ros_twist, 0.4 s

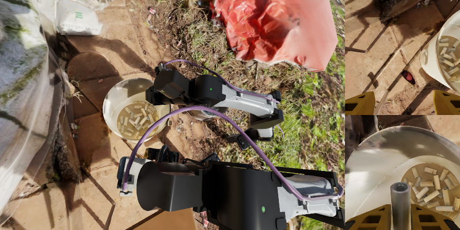R 398 282 429, 54 33 -78, -14 -87 -47, 14. L 174 421 541, 28 39 -88, 82 -58 0, 53. Camera 218 422 930, 13 -33 -93, -48 -85 24

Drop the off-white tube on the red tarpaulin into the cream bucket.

right_twist: {linear: {x: -0.010, y: 0.069, z: -0.087}, angular: {x: -0.13, y: -0.14, z: 0.25}}
right_gripper: {position: 0.000}
left_twist: {linear: {x: 0.000, y: 0.000, z: 0.000}, angular: {x: 0.00, y: 0.00, z: 0.00}}
left_gripper: {position: 0.054}
